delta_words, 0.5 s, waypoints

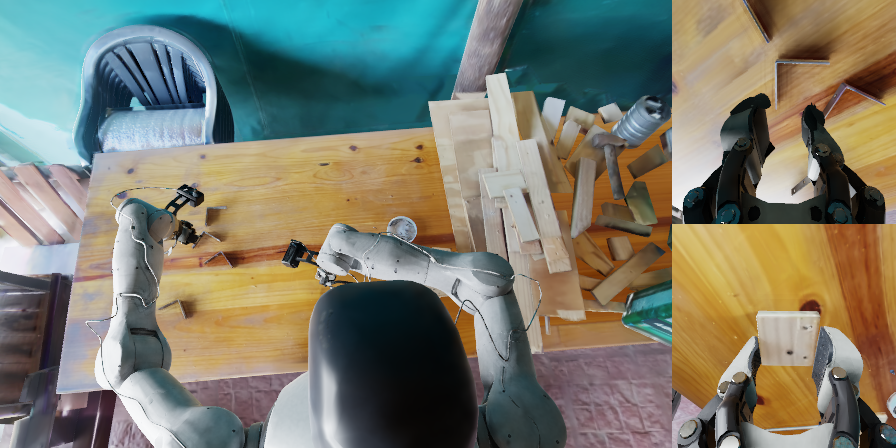R -42 1119 314, -17 98 6, 37 1 93, 49. L -431 1103 420, 11 97 22, 89 0 -46, 27. Camera 1180, -1 92 38, 100 2 0

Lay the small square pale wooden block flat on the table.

R left 22 away 3 tipaway 0 close 43 L left 4 down 12 away 5 tipaway 0 close 1
